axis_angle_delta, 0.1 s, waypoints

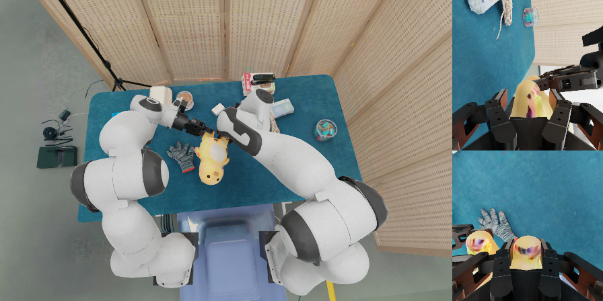R 458 17 199, -10 41 -91, -40 -85 -34, 34. L 484 90 208, -29 -90 -33, -10 -32 94, 60. Camera 75 20 1170, 32 -1 -95, -2 -100 0

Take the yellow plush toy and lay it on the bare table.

right position: 0.0 -0.1 -0.1; rotation: 0.33 -0.31 -0.89 0.3; gripper: 0.0
left position: -0.2 0.0 0.0; rotation: 0.84 -0.54 0.05 0.5; gripper: 2.0
